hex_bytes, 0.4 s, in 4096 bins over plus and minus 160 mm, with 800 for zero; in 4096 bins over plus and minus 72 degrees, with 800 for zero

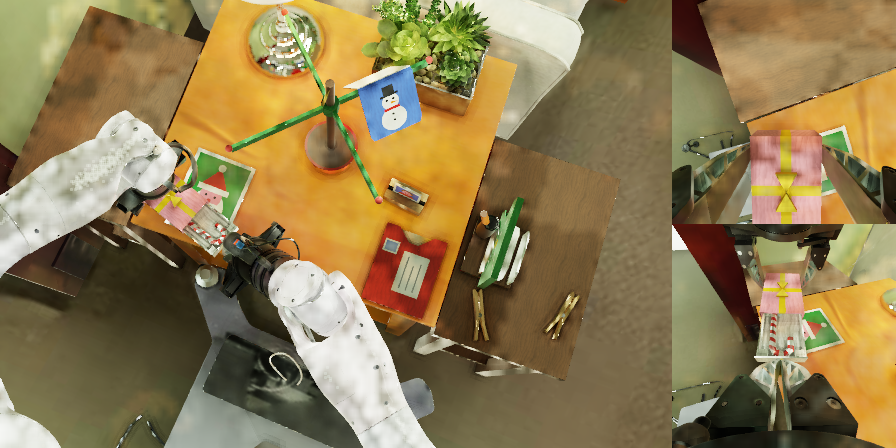R -183 1258 242, -54 73 42, 62 1 79, 5. L -322 1255 353, -15 98 11, 62 1 78, 72. Camera 1336, 0 98 22, 100 0 0

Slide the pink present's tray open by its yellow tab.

7A68057AB800800800FFF85B80580B800800800B77
